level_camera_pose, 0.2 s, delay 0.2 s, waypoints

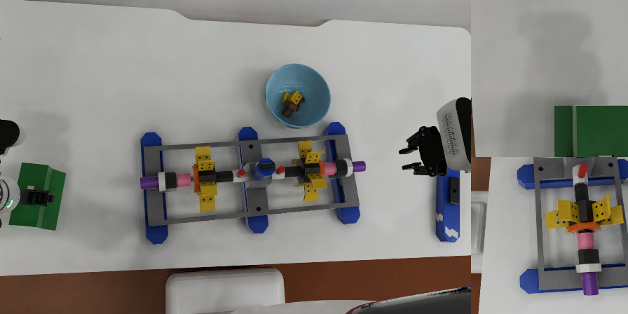R 446 684 177, -17 98 -2, -12 0 99, 24. L -239 791 104, 1 99 12, 100 0 -8, 46. Camera 892, 16 96 23, 99 -17 0
R612671294483598498488500599024 L440698276501599512600500492046

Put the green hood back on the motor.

R612671294483598498489500599024 L451691275503599510597499477000
